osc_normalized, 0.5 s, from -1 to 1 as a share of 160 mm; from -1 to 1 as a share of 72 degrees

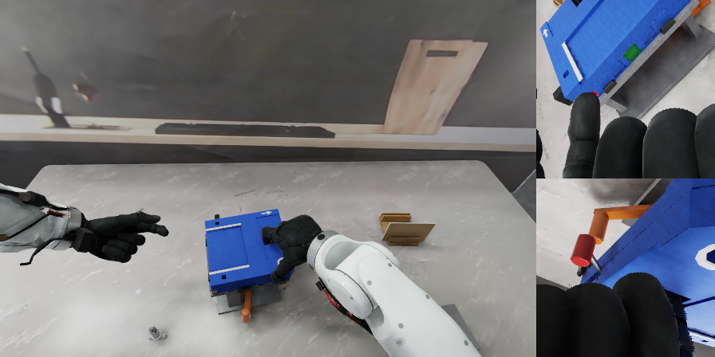R 432 -39 128, -11 46 -88, -97 -22 0, 69, tips -24 -106 192, -7 -195 204, 2 -129 114, 45 -151 89, 21 -128 75. L 458 223 201, 24 -96 11, 7 -9 -99, 32, tips -26 139 206, -25 172 194, -16 130 115, -2 131 104, 11 127 98. Camera 86 -10 711, 72 0 -70, 1 -100 1

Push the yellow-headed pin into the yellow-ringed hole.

[0.000, -0.022, 0.003, 0.000, 0.000, 0.000, -0.49, -0.011, 0.007, 0.000, -0.011, -0.015, 0.003, 0.000, 0.000, 0.000, 0.000, 0.000, 0.000, 0.000, 0.000, 0.000, 0.000, 0.000, 0.000, 0.000, 0.000, 0.000, 0.27, 0.000, 0.000, 0.000, 0.000, 0.000, 0.000, 0.000, 0.000, 0.000, 0.000, 0.000, 0.000, 0.000, 0.000, 0.000]
